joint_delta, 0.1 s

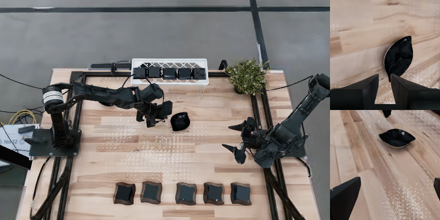R joints 47 34 15 -37 56 53, -2 -251 115, 35 79 -51, 91 -41 0, 79. L joints 19 107 63 -10 14 109, 105 15 65, -5 -61 -79, -5 -79 61, 18. Camera -303 10 1049, 41 0 -91, 0 -100 0

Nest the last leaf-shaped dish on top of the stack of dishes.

R500500500500500500501 L498549519532500502501
